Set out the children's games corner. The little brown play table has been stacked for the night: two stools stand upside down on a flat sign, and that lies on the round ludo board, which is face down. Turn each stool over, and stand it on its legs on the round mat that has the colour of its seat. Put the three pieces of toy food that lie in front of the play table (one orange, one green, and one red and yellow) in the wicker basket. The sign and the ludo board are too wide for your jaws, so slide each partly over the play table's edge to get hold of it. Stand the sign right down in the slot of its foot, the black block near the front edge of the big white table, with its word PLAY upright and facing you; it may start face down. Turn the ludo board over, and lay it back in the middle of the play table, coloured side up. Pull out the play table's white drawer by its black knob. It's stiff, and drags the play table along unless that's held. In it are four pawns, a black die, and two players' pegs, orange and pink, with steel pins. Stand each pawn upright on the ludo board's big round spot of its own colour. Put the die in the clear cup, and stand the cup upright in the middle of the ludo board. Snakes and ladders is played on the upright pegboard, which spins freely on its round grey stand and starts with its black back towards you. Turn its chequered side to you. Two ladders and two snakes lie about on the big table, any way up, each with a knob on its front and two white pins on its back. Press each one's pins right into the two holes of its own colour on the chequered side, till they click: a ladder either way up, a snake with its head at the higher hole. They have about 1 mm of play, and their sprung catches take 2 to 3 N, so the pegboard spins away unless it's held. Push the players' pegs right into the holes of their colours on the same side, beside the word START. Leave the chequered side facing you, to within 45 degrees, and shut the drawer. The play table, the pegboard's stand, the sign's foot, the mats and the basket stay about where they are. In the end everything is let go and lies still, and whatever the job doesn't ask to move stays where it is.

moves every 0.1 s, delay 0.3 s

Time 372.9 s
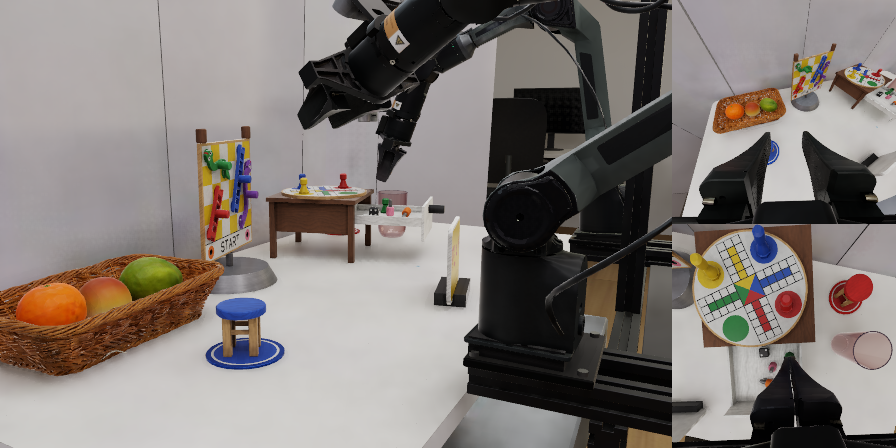C510 R522538561468594508526501597000 L494505425438554557568501573039

R499497500
hold
hold
hold
hold
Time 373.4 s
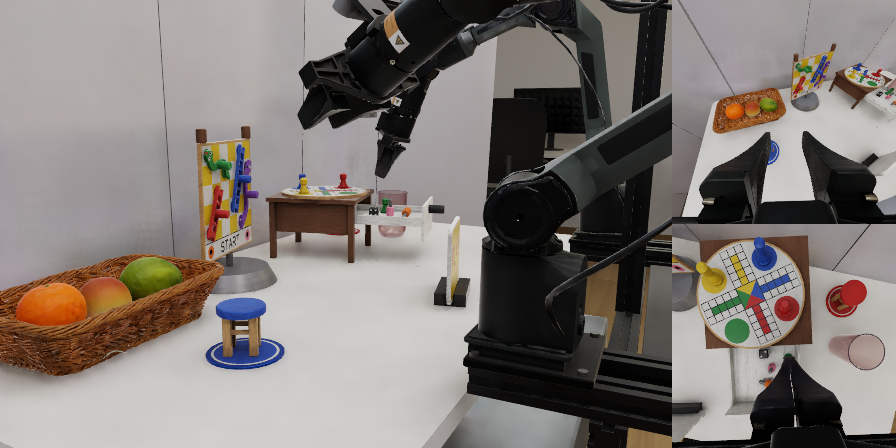C510 R521536561466594509525500597000 L494505425438554557568501573039

R501502499500507501500
R501503497501515502500
R502504497502520503500
R501505497502522504500
R501505498502523504525
R501505498502523504525
R502505498502523504515
